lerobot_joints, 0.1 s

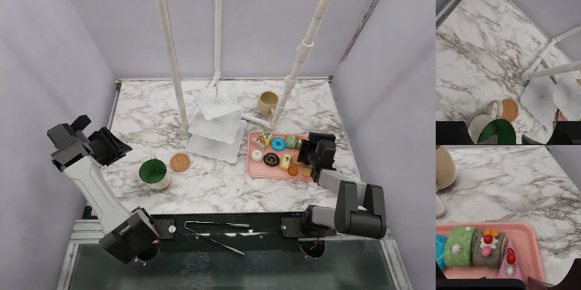R joints -10 73 17 21 -2 -1, 302 -354 26, 81 -11 -57, -14 -99 0, 55. L joints 40 61 69 -70 38 -2, 211 344 243, 68 -23 -69, 31 -77 56, 32. Camera -167 42 961, 49 -1 -87, -1 -100 0
{"right_j1.pos": -10.0, "right_j2.pos": 73.3, "right_j3.pos": 17.2, "right_j4.pos": 21.4, "right_j5.pos": -1.7, "right_j6.pos": -1.2, "right_grip.pos": 74, "left_j1.pos": 40.1, "left_j2.pos": 60.9, "left_j3.pos": 69.5, "left_j4.pos": -69.9, "left_j5.pos": 38.0, "left_j6.pos": -2.2, "left_grip.pos": 44}

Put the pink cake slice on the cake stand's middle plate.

{"right_j1.pos": -10.1, "right_j2.pos": 73.3, "right_j3.pos": 17.2, "right_j4.pos": 21.4, "right_j5.pos": -1.8, "right_j6.pos": -1.3, "right_grip.pos": 67, "left_j1.pos": 40.1, "left_j2.pos": 60.9, "left_j3.pos": 69.5, "left_j4.pos": -69.9, "left_j5.pos": 38.0, "left_j6.pos": -2.2, "left_grip.pos": 44}
